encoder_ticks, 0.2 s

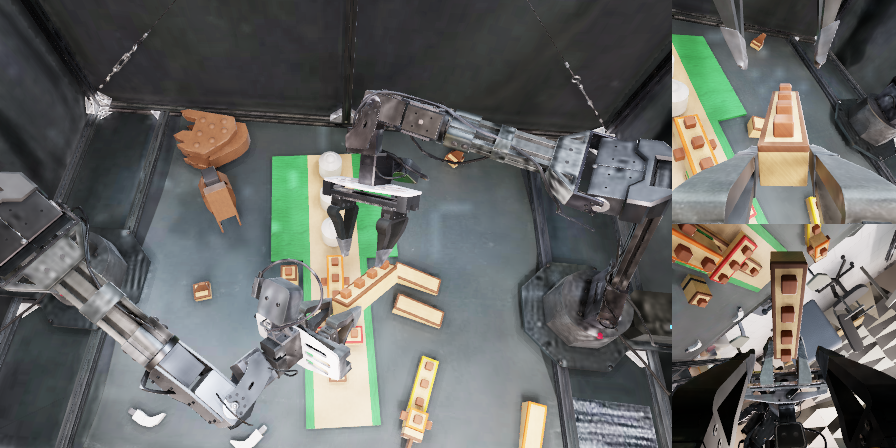R joints -20 19 -14 44 103 110, 0 -45 236, -74 -2 -67, -40 -79 47, 53. L joints -32 20 3 -109 -76 43, -75 -25 207, 70 -59 -40, -42 -79 44, 31. Camera -260 -17 867, 44 2 -90, 8 -100 1
1817,2262,1883,2553,3217,3296,53,1682,2278,2085,810,1182,2533,31

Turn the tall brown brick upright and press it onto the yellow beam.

1822,2251,1894,2557,3208,3297,54,1690,2270,2072,814,1178,2531,0
